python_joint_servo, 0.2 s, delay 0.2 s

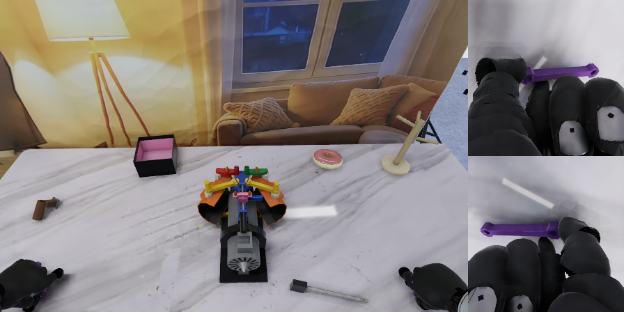R joints -89 -7 32 -93 -35 5 -20, 332 -437 11, 3 -1 -100, -99 11 -3, 19, tips -53 -114 190, -42 -142 197, -50 -116 104, -25 -109 113, -14 -106 108. L joints 121 -47 -107 -89 90 -36 5, 328 463 11, 3 -2 -100, 99 -13 3, 20, tips -18 122 207, -6 138 204, -23 116 122, -2 109 119, 11 106 111. Camera 88 -19 703, 71 2 -70, 1 -100 -2
right.servo_j([-1.555, -0.118, 0.562, -1.626, -0.605, 0.092, -0.344])
right.gripper.move(0.019)
right.move_thumb(-0.053, -0.114, 0.190)
right.move_index(-0.042, -0.142, 0.197)
right.move_middle(-0.050, -0.116, 0.104)
right.move_ring(-0.025, -0.109, 0.113)
right.move_little(-0.014, -0.106, 0.108)
left.servo_j([2.115, -0.815, -1.863, -1.549, 1.563, -0.624, 0.086])
left.gripper.move(0.020)
left.move_thumb(-0.018, 0.122, 0.207)
left.move_index(-0.006, 0.138, 0.204)
left.move_middle(-0.023, 0.116, 0.122)
left.move_ring(-0.002, 0.109, 0.119)
left.move_little(0.011, 0.106, 0.111)

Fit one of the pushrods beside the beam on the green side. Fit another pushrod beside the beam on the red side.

right.servo_j([-1.557, -0.116, 0.559, -1.630, -0.604, 0.094, -0.342])
right.gripper.move(0.000)
right.move_thumb(-0.050, -0.118, 0.188)
right.move_index(-0.039, -0.137, 0.194)
left.servo_j([2.108, -0.818, -1.849, -1.546, 1.563, -0.623, 0.081])
left.gripper.move(0.000)
left.move_thumb(-0.015, 0.125, 0.205)
left.move_index(-0.005, 0.134, 0.201)
